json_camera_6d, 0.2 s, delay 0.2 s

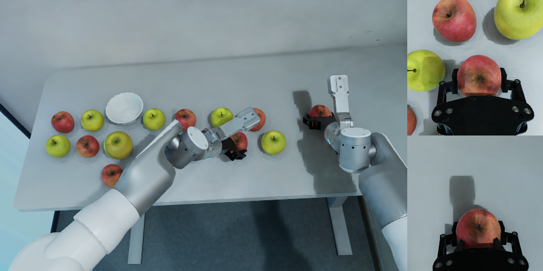R 324 -51 984, 3 -33 94, 100 -7 -5, 58. L 87 20 961, 50 -4 87, 53 80 -27, 56. Camera 874, -8 -51 -85
{"right": {"position": [0.324, -0.051, 0.984], "rotation": [-0.085, -0.941, -0.326, 0.996, -0.071, -0.052], "gripper": 0.058}, "left": {"position": [0.087, 0.020, 0.961], "rotation": [0.685, -0.596, -0.418, 0.532, 0.802, -0.272], "gripper": 0.056}}

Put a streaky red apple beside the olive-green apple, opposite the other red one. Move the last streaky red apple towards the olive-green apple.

{"right": {"position": [0.324, -0.053, 0.982], "rotation": [-0.085, -0.941, -0.327, 0.996, -0.072, -0.053], "gripper": 0.017}, "left": {"position": [0.088, 0.021, 0.960], "rotation": [0.685, -0.596, -0.418, 0.532, 0.802, -0.272], "gripper": 0.015}}
